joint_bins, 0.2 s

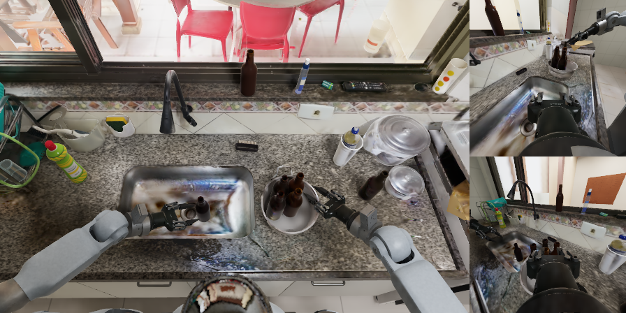R joints -149 19 101 127 72 -14 -20, 429 -279 229, 74 54 -40, 60 -80 0, 41. L joints 142 1 -80 -123 -63 10 25, 390 124 132, 36 -77 -52, -91 -43 0, 55. Camera 0 -4 1151, 52 -2 -85, -1 -100 1

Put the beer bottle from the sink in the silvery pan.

128 133 132 118 126 126 115 103 133 139 131 141 125 121 124 138
